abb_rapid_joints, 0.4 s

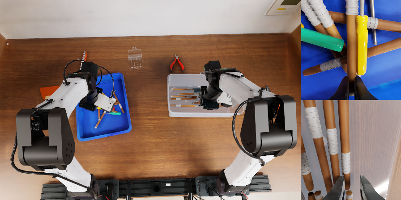R joints 3 113 73 -53 0 95, 336 -232 25, -6 0 -100, -100 5 6, 18. L joints -2 108 71 -48 -11 107, 353 274 38, 5 18 -98, -95 30 0, 7. Camera 67 30 794, 37 -2 -93, -3 -100 1
T_ROB_R: MoveAbsJ [3.4,113.2,72.6,-52.5,-0.3,95.5], vmax, fine, tool0;
T_ROB_R: g_MoveTo 17.7;
T_ROB_L: MoveAbsJ [-1.7,108.4,71.5,-47.6,-11.2,106.8], vmax, fine, tool0;
T_ROB_L: g_MoveTo 7.2;

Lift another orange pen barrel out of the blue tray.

T_ROB_R: MoveAbsJ [3.4,107.4,72.2,-52.4,-0.4,95.4], vmax, fine, tool0;
T_ROB_R: g_MoveTo 17.9;
T_ROB_L: MoveAbsJ [-2.0,103.9,72.3,-49.8,-10.7,105.5], vmax, fine, tool0;
T_ROB_L: g_MoveTo 0.0;
